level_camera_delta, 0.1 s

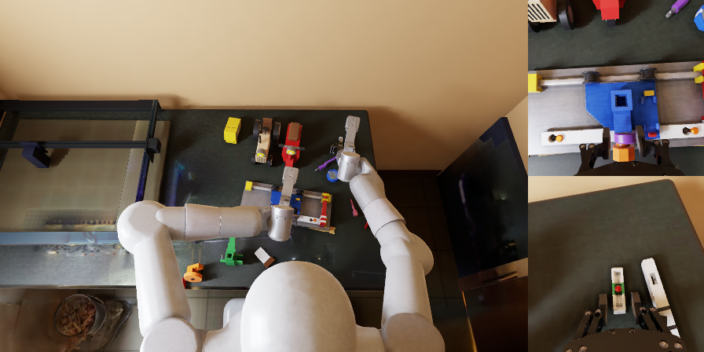R 295 1175 671, 11 71 70, 99 0 -16, 29. L 66 1109 397, 9 87 48, 98 0 -17, 31. Camera 1191, 0 91 42, 100 0 0

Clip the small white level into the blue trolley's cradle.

R500501501500500500471 L500500500500500500501
